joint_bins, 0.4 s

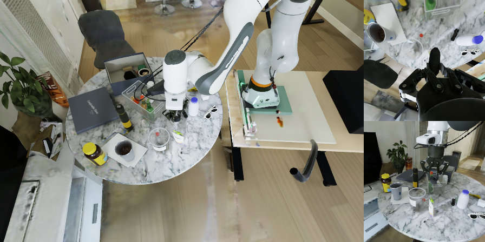R joints 17 6 16 -129 -2 138 -102, 457 288 257, 3 1 -100, -69 -72 -3, 39. Camera 397 767 967, 3 -54 -84, -100 -6 0

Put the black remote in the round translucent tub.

125 163 131 175 129 109 120 0
